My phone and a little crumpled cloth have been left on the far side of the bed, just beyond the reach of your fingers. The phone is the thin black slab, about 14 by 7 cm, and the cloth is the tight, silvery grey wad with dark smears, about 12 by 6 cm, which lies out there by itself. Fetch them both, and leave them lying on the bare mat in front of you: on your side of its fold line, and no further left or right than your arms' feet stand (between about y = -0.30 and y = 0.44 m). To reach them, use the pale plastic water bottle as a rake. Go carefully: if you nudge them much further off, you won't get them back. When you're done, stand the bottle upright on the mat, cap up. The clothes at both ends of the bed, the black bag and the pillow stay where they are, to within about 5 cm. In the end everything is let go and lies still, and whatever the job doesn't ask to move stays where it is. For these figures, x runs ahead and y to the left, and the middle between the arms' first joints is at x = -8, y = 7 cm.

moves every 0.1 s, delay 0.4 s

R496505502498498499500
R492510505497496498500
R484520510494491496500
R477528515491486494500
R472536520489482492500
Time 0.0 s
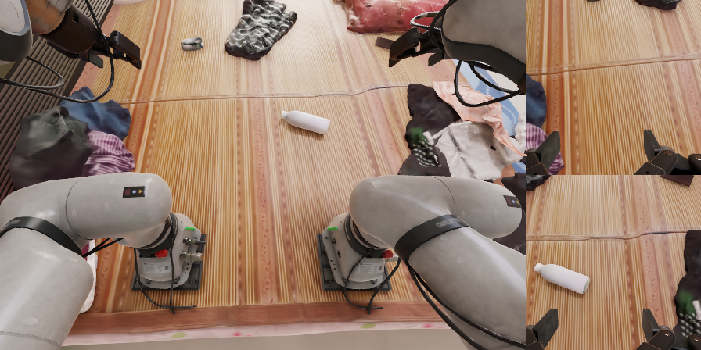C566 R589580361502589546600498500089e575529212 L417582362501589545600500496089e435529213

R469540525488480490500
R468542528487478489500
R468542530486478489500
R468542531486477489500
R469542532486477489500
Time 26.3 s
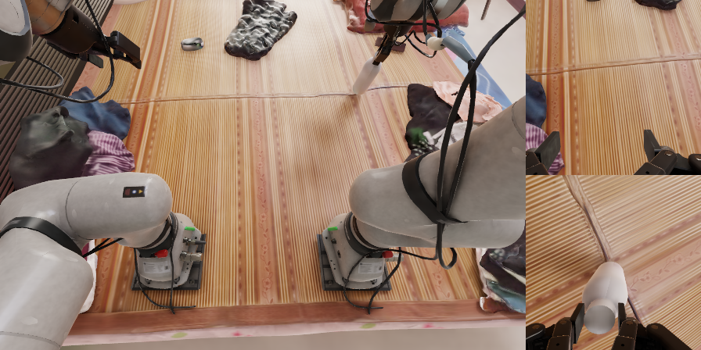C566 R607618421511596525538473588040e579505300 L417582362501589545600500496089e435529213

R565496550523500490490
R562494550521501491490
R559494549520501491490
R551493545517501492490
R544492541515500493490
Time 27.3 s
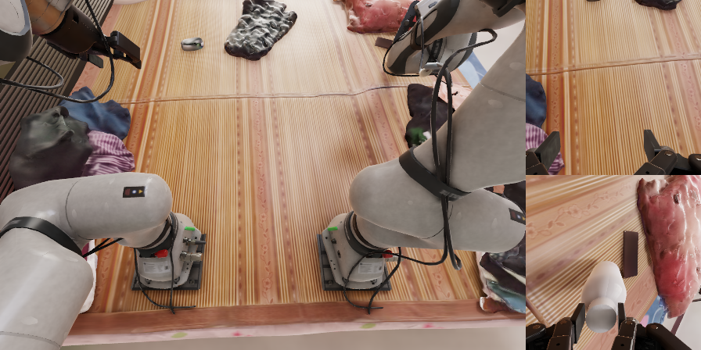C566 R648622448530568567528427562039e592519323 L417582362501589545600500496089e435529213

R510485509503500498490
R509485508503500498490
R509486508503500498490
R508488506
R505493504
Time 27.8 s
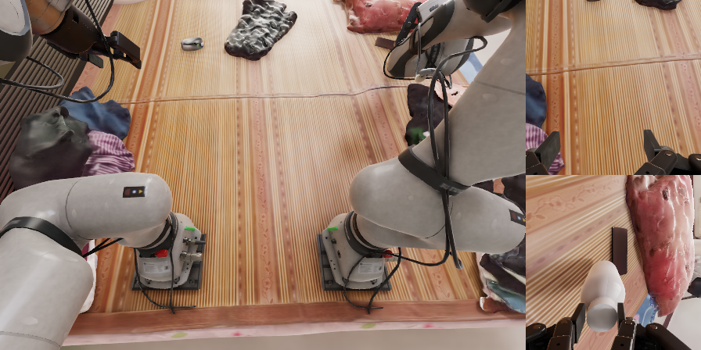C566 R652623452531564570527423558039e594524327 L417582362501589545600500496089e435529213

R502497502
hold
hold
hold
hold
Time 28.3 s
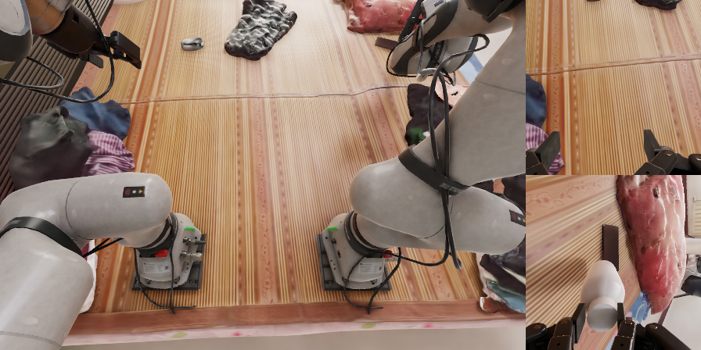C566 R654619454532562572526421556038e594524327 L417582362501589545600500496089e435529213

hold
hold
hold
R504499508
R507498517
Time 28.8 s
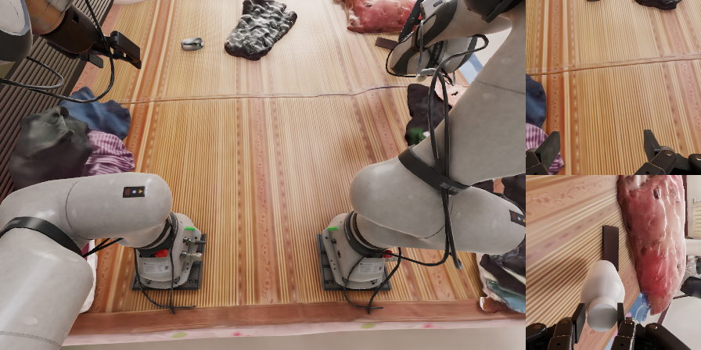C566 R654619454532561572525421556038e594524327 L417582362501589545600500496089e435529213

R514497533
R520498546
R524499557
R526499563498500500490
R527501564
